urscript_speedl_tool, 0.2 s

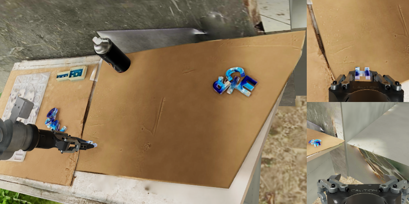R 372 481 46, -26 58 77, 95 -1 32, 101. L -534 652 237, 23 96 13, 86 -14 -49, 34. Camera 704, -40 82 42, 90 44 0

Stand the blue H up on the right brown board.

speedl(in_tool([0.000, 0.000, 0.000, 0.00, 0.00, 0.00]), a=5) # right
rq_move(0) # right
speedl(in_tool([0.007, -0.011, 0.000, 0.04, -0.10, -0.06]), a=5) # left
rq_move(196) # left
